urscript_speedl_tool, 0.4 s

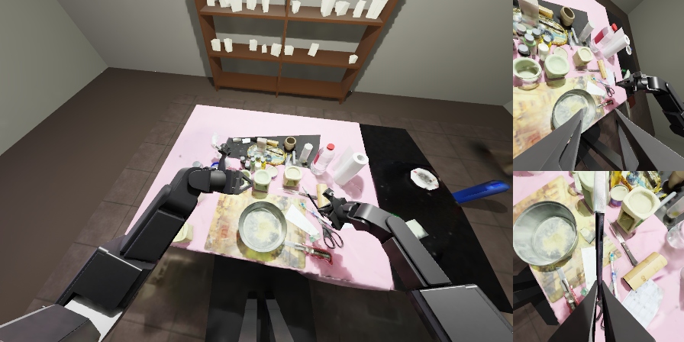R 258 607 164, -42 84 33, 70 6 72, 6. L -34 443 209, 73 64 23, 67 -64 -37, 44. Base. Camera 776, 0 87 50, 100 0 0

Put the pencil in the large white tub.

speedl(in_tool([0.068, -0.079, 0.040, 0.07, 0.17, -0.14]), a=5) # right
rq_move(255) # right
speedl(in_tool([0.000, -0.002, 0.012, 0.00, 0.00, 0.00]), a=5) # left
rq_move(142) # left
set_base([0.000, 0.000, 0.000])
